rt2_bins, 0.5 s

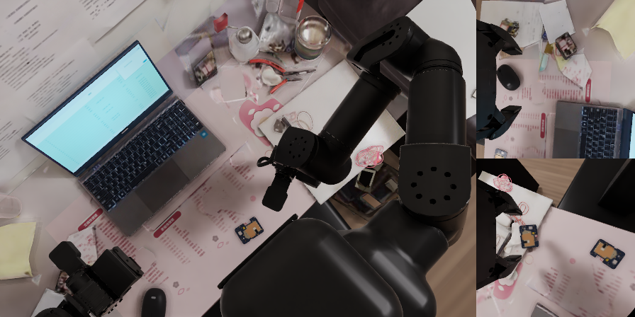R 199 -242 64, -4 -16 -99, 93 36 -9, 83. L 290 279 96, 2 0 -100, 3 -100 0, 105. Camera 164 0 1205, 13 -12 -98, -70 -72 0

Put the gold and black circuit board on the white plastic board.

0 126 132 127 124 130 147 51 128 128 128 128 128 128 1
